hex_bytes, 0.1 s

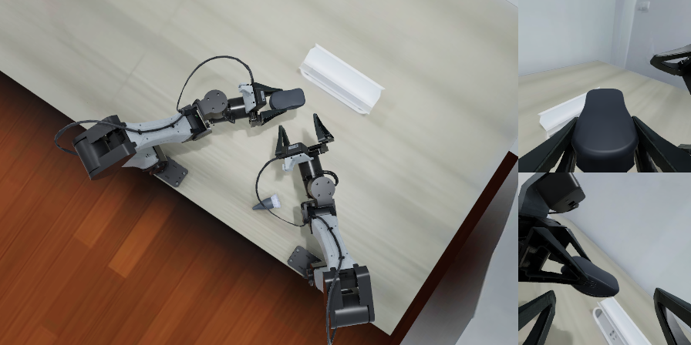R 104 914 172, -28 -6 96, 83 -52 21, 98. L 57 935 240, 98 8 20, 20 -7 -98, 53. Camera 1157, 0 100 5, 100 0 0

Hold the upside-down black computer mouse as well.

7FC7FE8018077F97EF0108008008007F57FF7F7DED
